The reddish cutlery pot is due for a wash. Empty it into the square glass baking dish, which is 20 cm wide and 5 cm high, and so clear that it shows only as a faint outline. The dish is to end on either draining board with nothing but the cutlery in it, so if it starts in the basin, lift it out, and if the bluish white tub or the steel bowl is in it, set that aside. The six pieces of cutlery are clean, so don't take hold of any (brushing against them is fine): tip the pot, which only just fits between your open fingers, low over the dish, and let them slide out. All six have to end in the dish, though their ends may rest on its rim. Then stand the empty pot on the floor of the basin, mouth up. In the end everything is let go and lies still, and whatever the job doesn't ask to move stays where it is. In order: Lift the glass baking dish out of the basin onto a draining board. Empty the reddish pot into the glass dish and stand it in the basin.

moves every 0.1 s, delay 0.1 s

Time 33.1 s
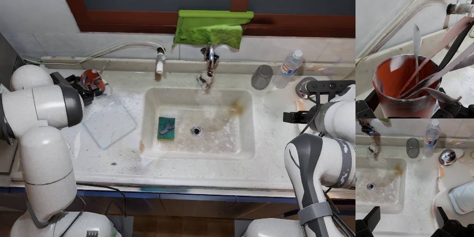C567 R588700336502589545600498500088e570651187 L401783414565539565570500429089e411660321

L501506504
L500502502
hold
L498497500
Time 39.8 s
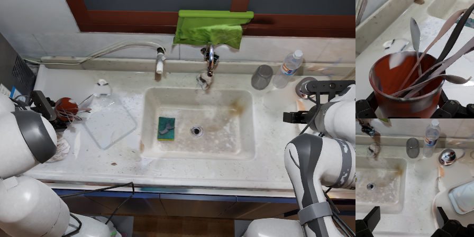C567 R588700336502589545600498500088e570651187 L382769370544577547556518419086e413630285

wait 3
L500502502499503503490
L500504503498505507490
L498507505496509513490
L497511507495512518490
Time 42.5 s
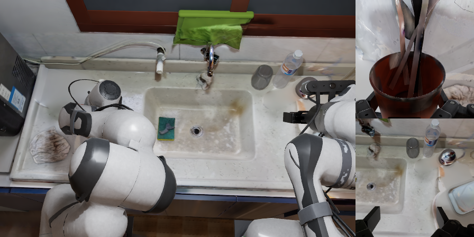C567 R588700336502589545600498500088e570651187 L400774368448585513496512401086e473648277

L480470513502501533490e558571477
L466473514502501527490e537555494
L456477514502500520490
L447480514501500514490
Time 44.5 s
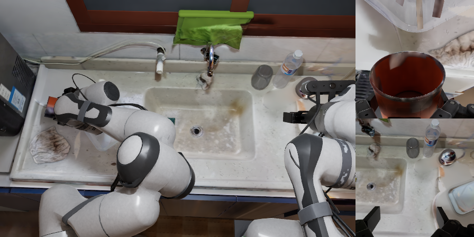C567 R588700336502589545600498500088e570651187 L370767372422562509495509401086e485669289

L496491508501504503490
L496491507501504503490
L495492505500503503490
L495492503500502502490
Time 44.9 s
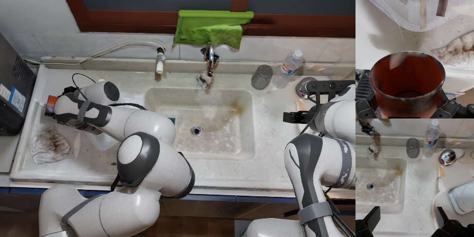C567 R588700336502589545600498500088e570651187 L370767374422561511493510401086e485669289

L496493501
L497495501
L499497499
hold
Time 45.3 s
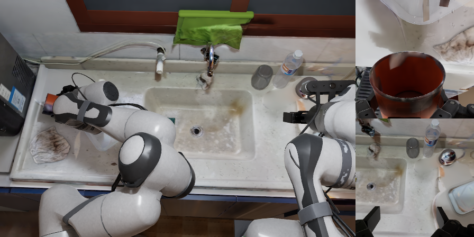C567 R588700336502589545600498500088e570651187 L368765375421560512492509401086e485670289

hold
L501501498
L501501498
L501501498
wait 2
L502501500
L502501500
L509496499499500498490
L516491499499501495490
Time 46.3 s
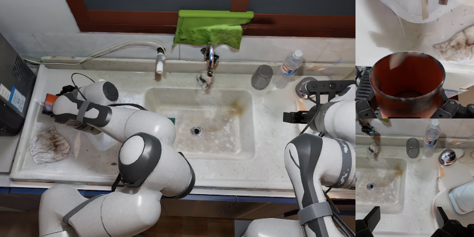C567 R588700336502589545600498500088e570651187 L368765374421560512492509401086e485670289

L529488498498501491490
L540488495496500487490
L549492492495500483490
L554495491494500481490
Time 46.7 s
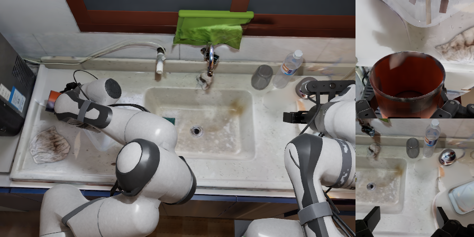C567 R588700336502589545600498500088e570651187 L375761376424563514490510401086e485665283

L553498490494500480490
L553501490494500480490
L553502492494500480490
L555502493494500480490e461456483
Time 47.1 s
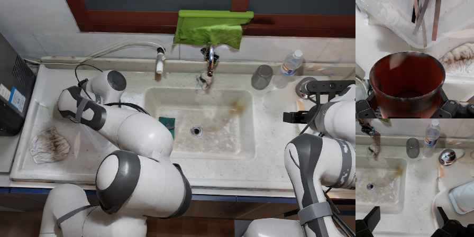C567 R588700336502589545600498500088e570651187 L390758374434574513489508401086e480653275

L543502495495500484490e466465489
L545501497495500484490
L547499498495500483490
L552497499495500482490
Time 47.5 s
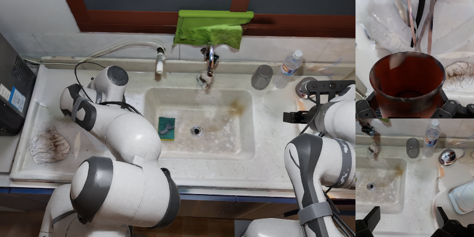C567 R588700336502589545600498500088e570651187 L402759372446583511489506401086e472644270

L544496501496500485490
L547495502496500484490
L550495502496500484490
L556494501495500482490
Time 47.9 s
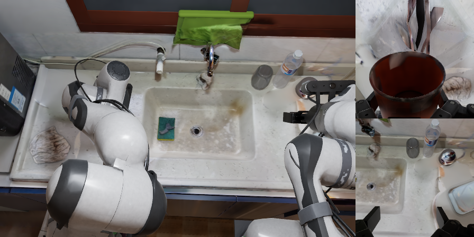C567 R588700336502589545600498500088e570651187 L413759371457590509488505401086e465638267

L547494502496500485490e470483500
L549494502496500484490e468483502
L551494502495500483490
L557493501495500481490
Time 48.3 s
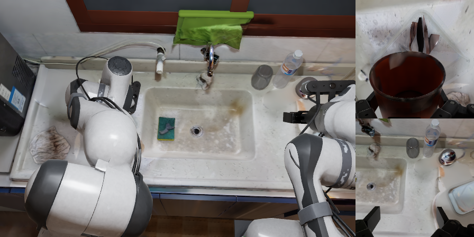C567 R588700336502589545600498500088e570651187 L425759371468594508487504401086e458634266

L548492502496499484490
L550493502496500484490
L552494501495500483490
L558495500495500482490
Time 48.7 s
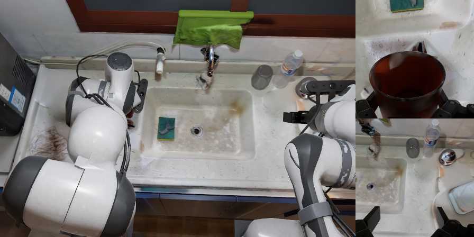C567 R588700336502589545600498500088e570651187 L437759370480598505487503401086e451630266

L549495501496500485490
L551497501495500484490e470493515
L553499500495500483490e472495517
L558500500495500481490
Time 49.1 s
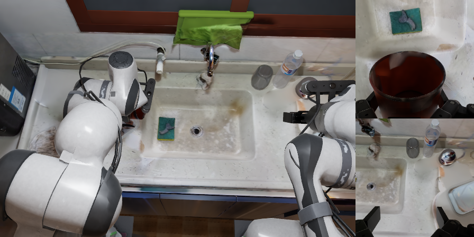C567 R588700336502589545600498500088e570651187 L449761369492600502485501401086e446629268

L547496503496500484490
L547498503497500484490
L548501503497500483490
L554505501497500482490
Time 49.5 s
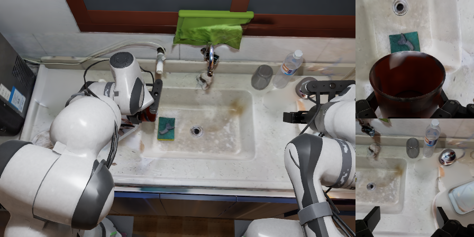C567 R588700336502589545600498500088e570651187 L460764367506600498485499401086e443628272

L543503503498500486490
L543506503498501487490
L545508503498501486490
L551512501497501484490
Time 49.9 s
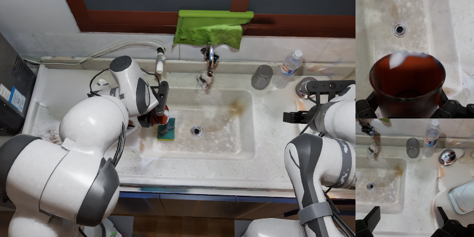C567 R588700336502589545600498500088e570651187 L472767364520598496483499401086e445630274

L542509502497501488490
L544510501496501487490
L549510501496501485490e517513517
L555511500495501483490e517515520
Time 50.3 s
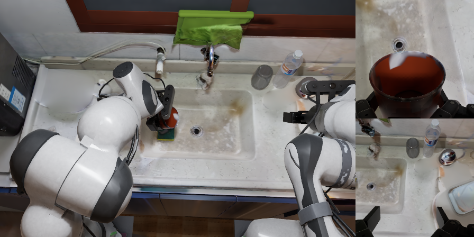C567 R588700336502589545600498500088e570651187 L482773363531595494482500402086e451633277

L546507501496501486490
L548507501496501485490
L552508500495501483490
L558510499495501481490
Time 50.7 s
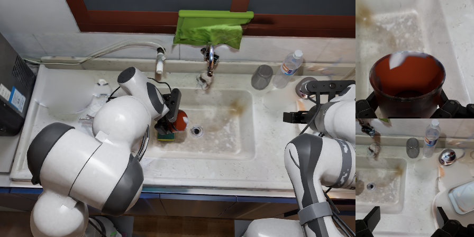C567 R588700336502589545600498500088e570651187 L492778361541591491480499402086e455636281

L549507500496500484490
L550508501496500484490
L553508500495501483490
L558509499495501480490
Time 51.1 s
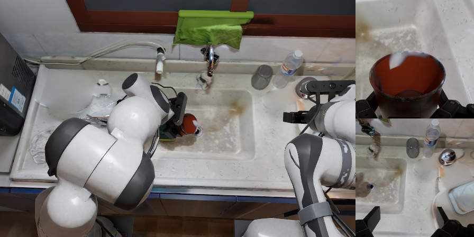C567 R588700336502589545600498500088e570651187 L502783359551585488479499402086e460641284

L549506501495501483490
L551507502495500483490
L554508503495500481490
L559508504495500479490e508526530
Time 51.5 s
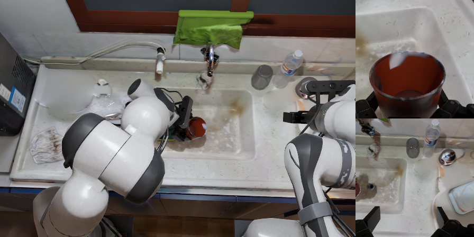C567 R588700336502589545600498500088e570651187 L513788357561578485477499403086e465646289

L561511507495501478490e509532534
L561512510494501477490
L557510513494500478490
L556511518494500478490
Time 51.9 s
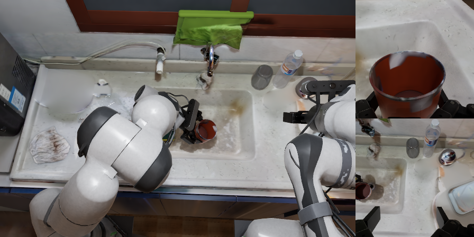C567 R588700336502589545600498500088e570651187 L525794356572567481475499403086e469655296

L557511521494500477490
L553508521494500479490
L552510522494500479490
L549509522494500479490
